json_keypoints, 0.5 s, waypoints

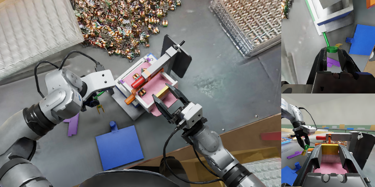R 280 -50 151, 72 67 15, 68 -73 1, 40. L 277 137 82, 6 -23 -97, -92 -38 3, 27. Camera 107 3 718, 28 0 -96, 2 -100 0
{"right": {"points": [193.1, -130.8, 132.5, 259.2, -27.9, 150.6, 300.1, -71.8, 151.3]}, "left": {"points": [270.2, 164.3, 198.7, 255.6, 127.7, 82.9, 299.1, 145.7, 81.3]}}

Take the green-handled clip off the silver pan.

{"right": {"points": [193.1, -131.0, 132.5, 272.8, -42.6, 150.9, 286.5, -57.3, 151.2]}, "left": {"points": [271.6, 166.0, 199.7, 272.0, 135.5, 83.2, 290.4, 143.4, 83.0]}}
